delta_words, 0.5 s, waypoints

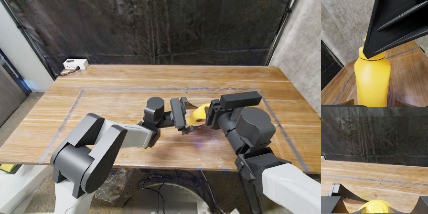R 171 410 379, -17 7 98, 99 1 16, 36. L 141 499 418, 98 2 19, 16 46 -87, 73. Camera 622, -1 72 69, 100 1 0

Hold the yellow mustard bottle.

R right 0 tipaway 0 close 12 L right 14 down 4 away 10 tipnear 1 ccw 2
